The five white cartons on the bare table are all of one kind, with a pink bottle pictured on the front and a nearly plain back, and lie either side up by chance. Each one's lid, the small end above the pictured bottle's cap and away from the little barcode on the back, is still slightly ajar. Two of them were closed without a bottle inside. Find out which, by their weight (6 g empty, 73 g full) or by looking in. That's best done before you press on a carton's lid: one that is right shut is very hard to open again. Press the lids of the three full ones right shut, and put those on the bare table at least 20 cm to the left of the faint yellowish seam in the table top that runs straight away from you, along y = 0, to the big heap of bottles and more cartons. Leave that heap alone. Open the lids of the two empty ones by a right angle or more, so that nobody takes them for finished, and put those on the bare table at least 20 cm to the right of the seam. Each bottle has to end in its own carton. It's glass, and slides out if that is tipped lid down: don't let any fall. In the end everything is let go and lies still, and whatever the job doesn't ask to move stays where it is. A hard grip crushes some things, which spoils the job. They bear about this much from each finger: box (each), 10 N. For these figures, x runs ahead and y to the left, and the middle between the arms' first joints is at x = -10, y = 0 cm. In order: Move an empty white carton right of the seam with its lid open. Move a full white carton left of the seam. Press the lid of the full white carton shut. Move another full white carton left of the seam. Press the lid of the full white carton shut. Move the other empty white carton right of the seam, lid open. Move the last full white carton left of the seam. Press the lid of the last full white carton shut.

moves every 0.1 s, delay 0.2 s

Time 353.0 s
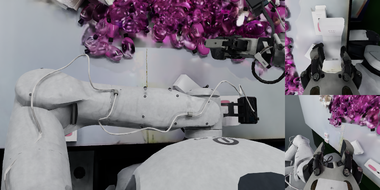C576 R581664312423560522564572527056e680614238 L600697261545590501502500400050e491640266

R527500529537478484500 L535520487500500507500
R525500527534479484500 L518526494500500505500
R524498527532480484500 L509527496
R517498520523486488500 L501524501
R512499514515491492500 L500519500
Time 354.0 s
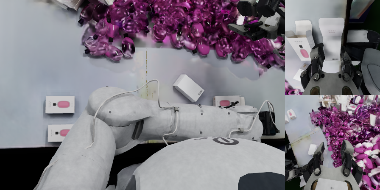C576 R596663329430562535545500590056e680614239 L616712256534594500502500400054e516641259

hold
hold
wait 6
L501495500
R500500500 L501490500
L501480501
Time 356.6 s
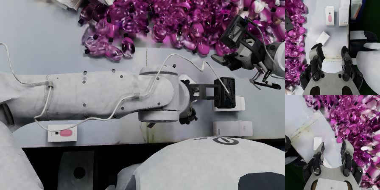C576 R591683307456584532556498583056e679617237 L570677273562578501501500400057e454628260

R485532458490504491500e486529503 L447487522500498490500
R486527464491503493500e485528502 L446487523500498491500
R489518475494502496500 L453489519500499493500
R492513481496501497500 L459492519500498494500
R497507491 L472495513500499496500
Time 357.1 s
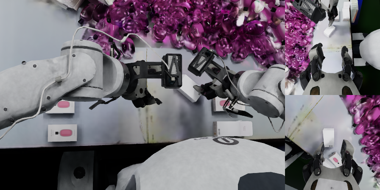C576 R586698290472593522562500579056e674628239 L544669283576566501501500400057e431616243

R498503495 L480498510500499498500
R500501498 L491499504
R500501498 L496501503
R500501498
R500501498
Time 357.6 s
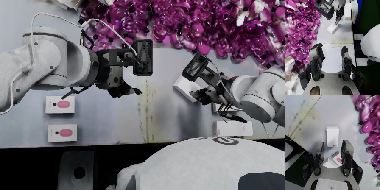C576 R585699288474594522562500578056e672630240 L536667286579562502502500400057e426609237

R500501498
hold
hold
R500504500
R499509500
R500519500
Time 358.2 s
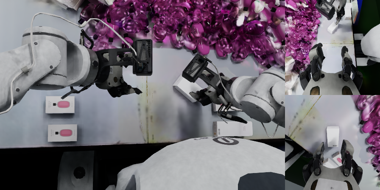C576 R585700287474594521562500578056e672631240 L536668286579562502502500400057e426609237

R499526499
R500527498
R500524499
R500517500
R500510500
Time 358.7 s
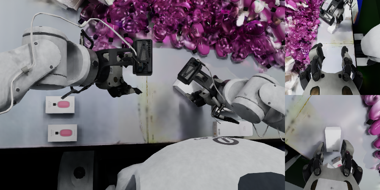C576 R585711287474594521562500578056e670633239 L536668286579562502502500400057e426609237

R499505500500500500495
R499503500500500500495
R499501500500499500494
R500501500500499500494
R500501501500500500495
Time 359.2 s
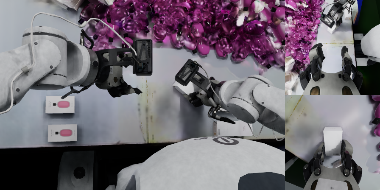C576 R585713287474594521562500578051e670634239 L536668286578562502502500400057e426609237

hold
R500500501500500500507
R500496501 L504502498500500499500
R500493501 L508504496500500498500
R500484501 L515508495500500497500
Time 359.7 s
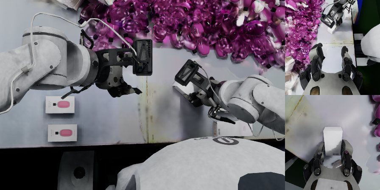C576 R585713287474594521562500578051e670634239 L536668286579562502502501400057e427610238

R500477502 L519510494499500497500
R495471503504496503500 L520511494499500497500
R490469503506492506500 L519511495
R484471501507487510500 L514509496
R481474501508483513500 L510506498
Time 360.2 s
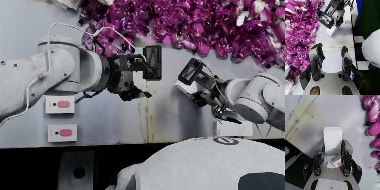C576 R583703286469592522558500582051e672630238 L545672285581558502502501400057e430615240

R478477500509480515500 L504504500
R476478500509479517500 L501502500
R476480500507479518500
R478481502505479518500
R481483503504482516500e495508502
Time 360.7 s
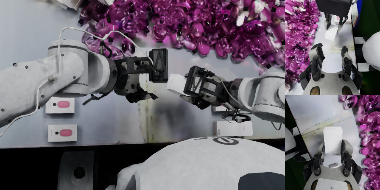C576 R570691285436575515523501597051e676625236 L547674284581558502502500400057e431618241

R483485504503485514500e492513504
R487490502501490510500
R492494503501494507500
R496496503501497503500
R499498502
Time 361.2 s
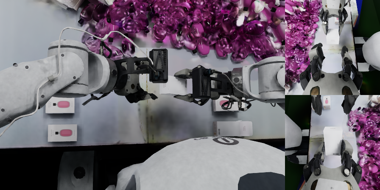C576 R562685284419558499498500600051e674628238 L547674284581558502502500400057e431618241

R499498501
R499498501
R499498501
R499498501
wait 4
L500501500500500499466
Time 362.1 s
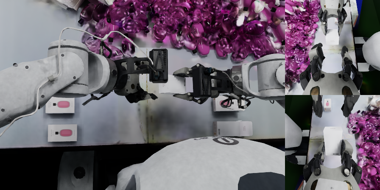C576 R561684285419558498498500600051e674628238 L547674284581558502502500400057e431618241

L500502500500500499466
L502503499500500500477
L505503499500500500494
L509504499
L511506500
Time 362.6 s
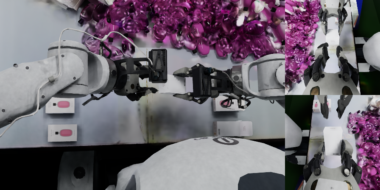C576 R561684285419558498498500600051e674628238 L548675284582558502503500400023e432619242

L511506500
L510506499
L509506499
L508505499
L505503499
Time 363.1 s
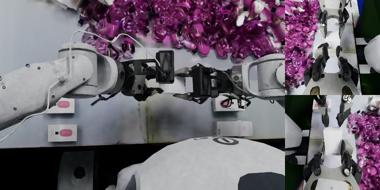C576 R561684285419558498498500600051e674628238 L553678284582558502503500400023e435622244

L502501499
R499498499
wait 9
L502499499
L502500500
L502502500
L502501499
hold
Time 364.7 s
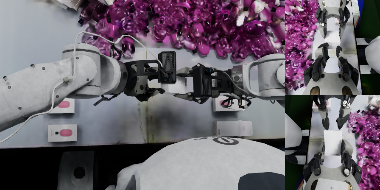C576 R562684285419558499498500600051e674628238 L554679285581558502503500400023e436623244

L501499499
L501498499
L502498499
L502498499
L501498499
L501498499
L502498499
L502498499
L501498499
L501498499
L502498499
L497496499
L492493500
R493502501 L481489504
R489506503500500497500 L473486509500498500500
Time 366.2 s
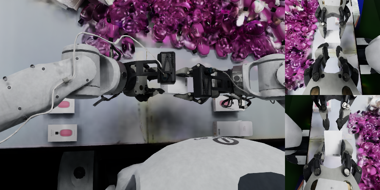C576 R561683284418557498498500600051e672630239 L552679284582558502502500400023e434622243

R476510505500500494500 L466483524501493501505
R466511507500500492500 L465482534501490501505
R453511507500500491500 L463482545501487501509
R447513508500500490500 L463483550501485502507
R443513507500499490500 L462483553501484502510
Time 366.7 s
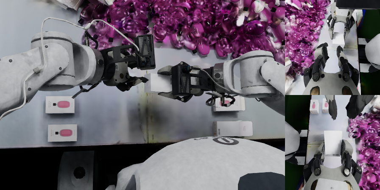C576 R547687287424565499498500600050e661638247 L537671295581558511514499401029e429614239

R444514508500499490500e437526527 L462482552501485502507e496493495
R444514508500500490500e434521524 L461483553501485502509e498496496
R444513508500501490500 L462482552501484501506
R445514508500500489500 L461483551500484502510
R446515509500500489500 L462482552501485502507
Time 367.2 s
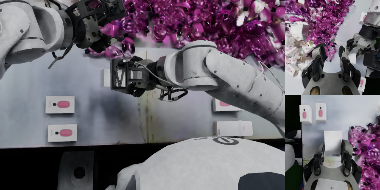C576 R517693289436577499498500600050e630649260 L518664320573560532541499409043e427609237

R448516509500500489500 L464482550501485501509
R451517509500500489500e430488507 L467482547500486501506
R462521508501500490500e442488501 L475486535500490501506
R471524505500500493500 L483488524501493500500e503505505
R487528505500500495500 L492493511501497500500e502505501
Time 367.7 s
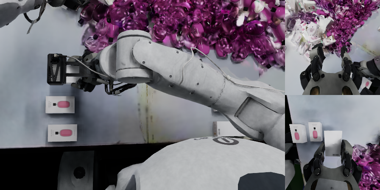C576 R491699292449586499497500600050e600647266 L501657341562562547561499421055e427608240

R497529504500501496500 L497497505
R504526503500501497500
R504521500 L499499501
R505515500 L499498500
R505511500 L499498500
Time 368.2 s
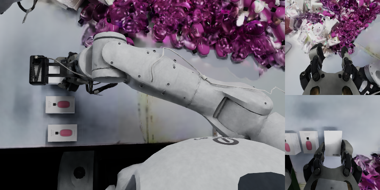C576 R486710293451587499498500600050e589644264 L500656344561562549563500422056e428610241

R504507501501500498514
R504506501501500498506
R504505501
R505505501
R505505501
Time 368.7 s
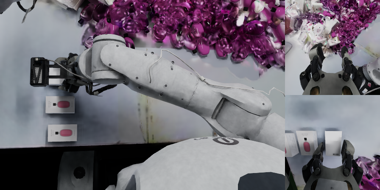C576 R486711293452588499497500600057e589644264 L499655344561562550563500422056e428609241

R505505501
R504504501
R503503501
R502502501
hold
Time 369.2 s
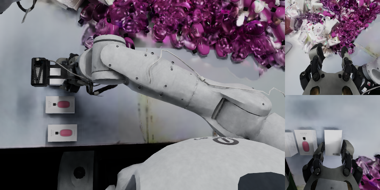C576 R487712293453588499498499600057e589644264 L499655344561562550563500422056e428609241

hold
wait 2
R500495500
R500490500
R498479500
R498472501
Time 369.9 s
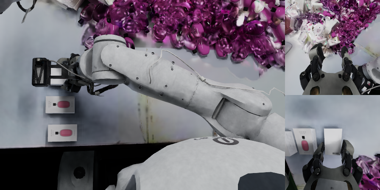C576 R487712293454589499497500600057e589644264 L499655344561562550563500422056e428609241

R498468501
R499469502
R498476502
R498482502
R499490501
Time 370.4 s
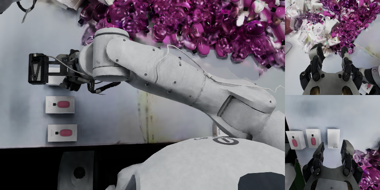C576 R487699293454589499498499600057e591643266 L499655344561562550563500422056e428609241

R499495501
hold
hold
R499498501
hold
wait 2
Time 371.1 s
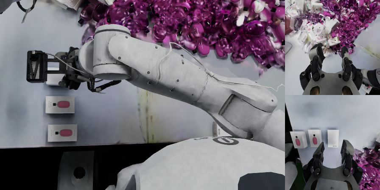C576 R487697293453588499498499600057e591643267 L499655344561562550563500422056e428609241

hold
hold
hold
hold
hold
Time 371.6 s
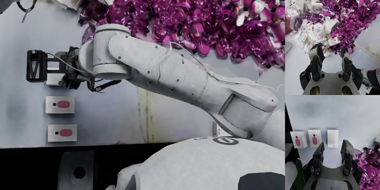C576 R487697293453588499498499600057e591643267 L499655344561562550563500422056e428609241

hold
hold
hold
hold
hold
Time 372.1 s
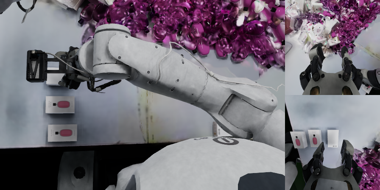C576 R487697293453588499498499600057e591643267 L499655344561562550563500422056e428609241

hold
hold
hold
hold
hold
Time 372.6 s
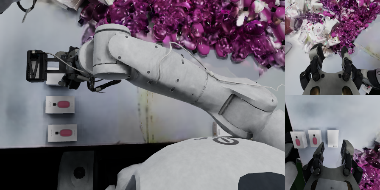C576 R487697293453588499498499600057e591643267 L499655344561562550563500422056e428609241

done
